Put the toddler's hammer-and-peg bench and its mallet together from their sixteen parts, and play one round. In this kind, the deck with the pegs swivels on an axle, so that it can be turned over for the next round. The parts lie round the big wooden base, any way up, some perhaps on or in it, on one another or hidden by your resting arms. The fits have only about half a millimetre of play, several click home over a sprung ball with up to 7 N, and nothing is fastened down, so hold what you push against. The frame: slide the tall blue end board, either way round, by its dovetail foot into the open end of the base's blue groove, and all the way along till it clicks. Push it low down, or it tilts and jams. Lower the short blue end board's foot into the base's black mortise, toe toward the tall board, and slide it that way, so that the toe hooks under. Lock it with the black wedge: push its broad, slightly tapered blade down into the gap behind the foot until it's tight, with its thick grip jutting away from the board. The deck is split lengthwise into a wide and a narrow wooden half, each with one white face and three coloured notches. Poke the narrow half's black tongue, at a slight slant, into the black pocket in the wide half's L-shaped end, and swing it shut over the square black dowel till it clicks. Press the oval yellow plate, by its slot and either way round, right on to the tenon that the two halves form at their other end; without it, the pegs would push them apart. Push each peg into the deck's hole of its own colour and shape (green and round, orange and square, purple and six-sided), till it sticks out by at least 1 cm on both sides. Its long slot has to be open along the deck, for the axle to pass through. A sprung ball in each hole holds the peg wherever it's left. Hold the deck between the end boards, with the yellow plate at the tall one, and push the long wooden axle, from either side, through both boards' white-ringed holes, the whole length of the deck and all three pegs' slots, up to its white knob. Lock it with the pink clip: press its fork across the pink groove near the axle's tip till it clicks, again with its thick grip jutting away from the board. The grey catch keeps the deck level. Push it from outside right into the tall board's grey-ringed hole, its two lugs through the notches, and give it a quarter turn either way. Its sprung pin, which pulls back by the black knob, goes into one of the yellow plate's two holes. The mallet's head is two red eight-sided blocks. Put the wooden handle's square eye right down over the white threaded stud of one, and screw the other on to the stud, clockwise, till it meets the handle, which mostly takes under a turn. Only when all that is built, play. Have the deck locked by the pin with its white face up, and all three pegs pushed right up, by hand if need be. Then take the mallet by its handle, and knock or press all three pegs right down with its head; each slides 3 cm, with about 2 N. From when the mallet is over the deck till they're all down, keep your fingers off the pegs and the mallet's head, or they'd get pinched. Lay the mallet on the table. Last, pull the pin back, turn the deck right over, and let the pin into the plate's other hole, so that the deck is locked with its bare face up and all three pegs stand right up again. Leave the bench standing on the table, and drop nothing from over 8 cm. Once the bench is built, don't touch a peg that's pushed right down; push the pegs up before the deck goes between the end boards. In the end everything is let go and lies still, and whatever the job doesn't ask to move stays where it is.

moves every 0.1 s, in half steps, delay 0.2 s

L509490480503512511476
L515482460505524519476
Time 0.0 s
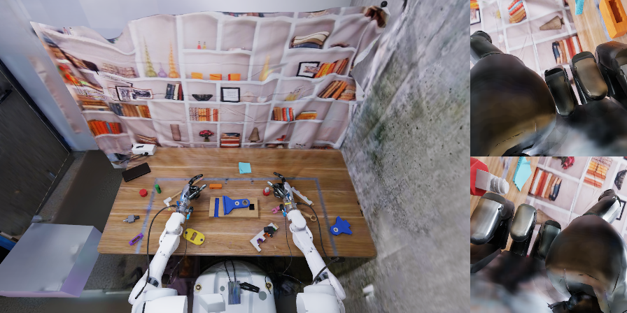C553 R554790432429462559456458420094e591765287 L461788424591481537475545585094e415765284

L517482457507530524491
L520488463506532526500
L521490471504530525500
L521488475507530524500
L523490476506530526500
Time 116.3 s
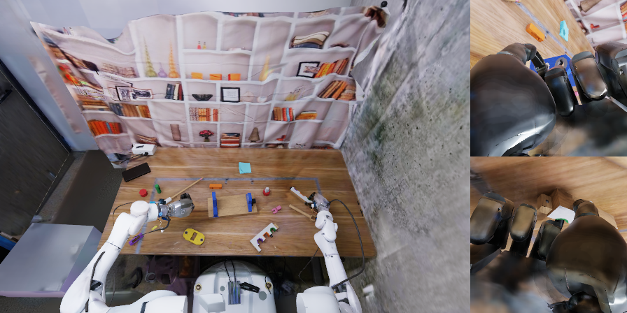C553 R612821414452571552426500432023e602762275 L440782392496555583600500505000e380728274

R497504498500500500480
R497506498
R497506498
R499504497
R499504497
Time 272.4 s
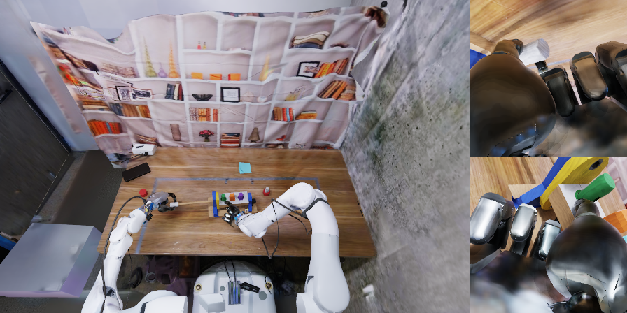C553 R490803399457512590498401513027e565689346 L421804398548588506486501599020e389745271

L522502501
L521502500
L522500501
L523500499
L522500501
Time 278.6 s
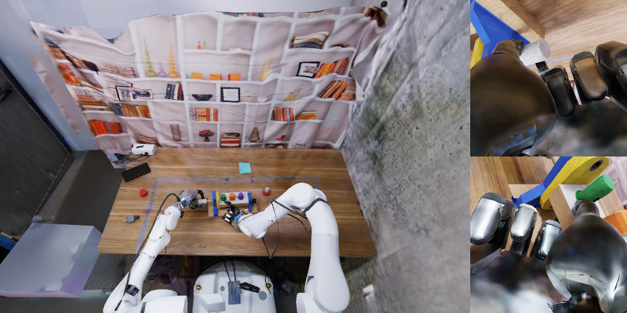C553 R490803400457512589497401512027e565689346 L459804403546588507483501598018e400757275

L522500498
L523502499
L524502498
L522502498
L522502498
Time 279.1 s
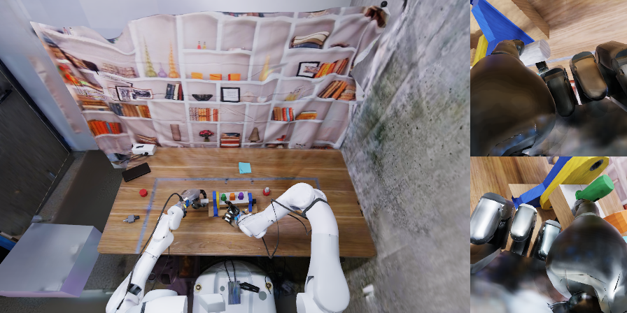C553 R491803400457512590497401512027e565689346 L463804403546588508483501598018e402758276

L522502498
L522502498
L520502497
L522502498
L522502498
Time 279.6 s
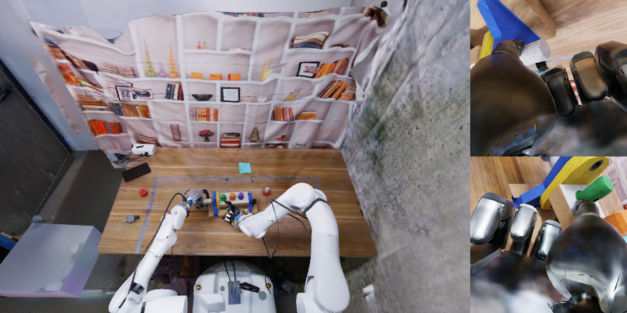C553 R491803400457512590497401512027e565689346 L466804403546588508482501598018e403759277

L515502497
L508502498
L506502497
L506502497
L506502497
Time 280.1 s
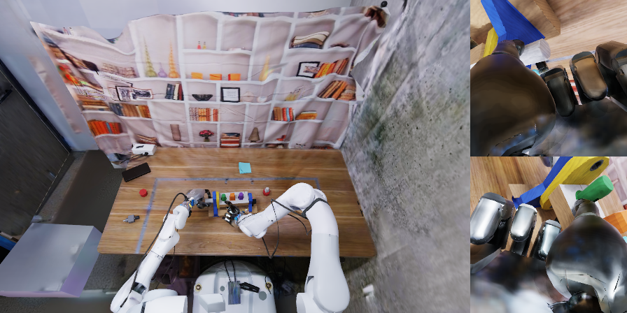C553 R491803400457512590497401512027e565689346 L469804403546588507482501598018e404760278

L506502497
L505502498
L505502498
L505502498
L505500498
L505500498500500500517
L505500498500500500517
L505500498500500500513
hold
L496500503
L496500503
hold
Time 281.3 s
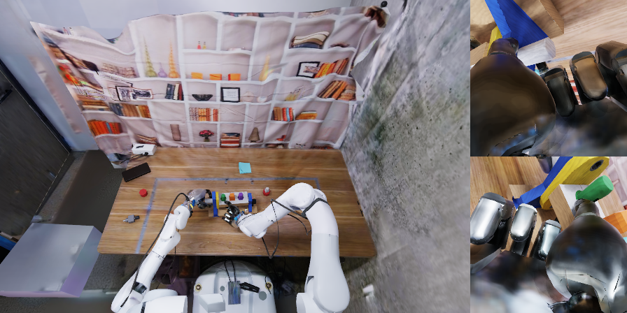C553 R490803400457512589498401512027e565689346 L470804403546588507483501598030e404760278

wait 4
L492484498
R502502501502500501490 L488468498
L482456499
L482456499
L460478494496494503540
L437498490493486505540
L428512485492482507540
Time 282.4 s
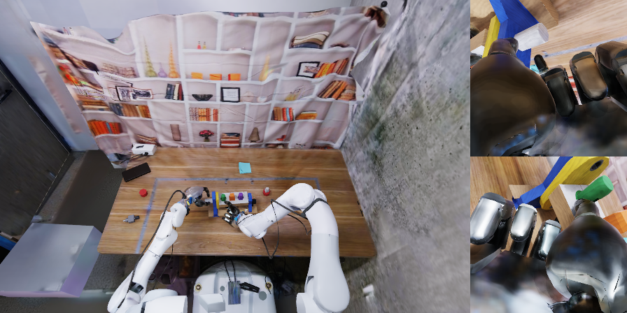C553 R490803400456511589498401511027e565690346 L465796403546589507481502598050e402758277

L431512484492484507525
L429512483490484506514
L430510486491484504500
L430508486493484505500
L428510485492482507500
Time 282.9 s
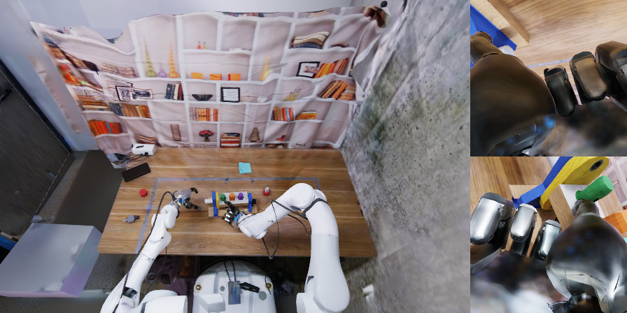C553 R490803400456511589498401511027e565690346 L447799400540591506467509594091e398756272

L428510485490482506500
L431510484490484506500
L430510486492484507500
L430510486492484507500
L430510486490484506500
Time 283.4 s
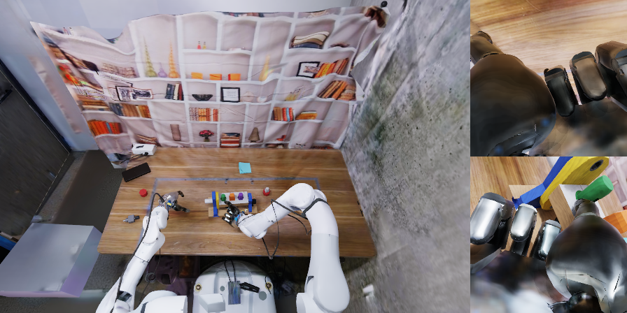C553 R490803400456511589498401511027e565690346 L430802396535594504453514587091e395753269

L425512486489482508500
L427510487492482507500
L430510486492484507500
L425512486490484506500
L427512487490484506500
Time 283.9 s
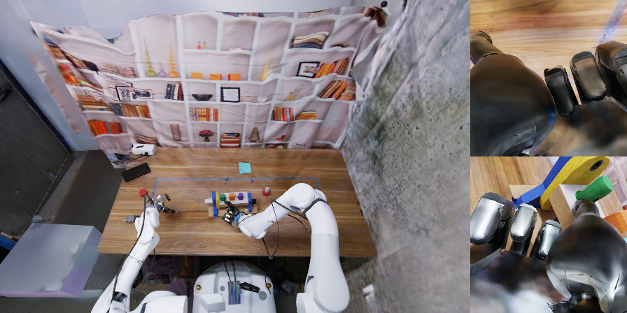C553 R490803400456511589498401511027e565690346 L413805393529596501440518578091e393751269

L427510487492482507500e498496503
L426510489491482509500e497496505
L431510489490482506500
L431510489490484506500
L429510488492484507500
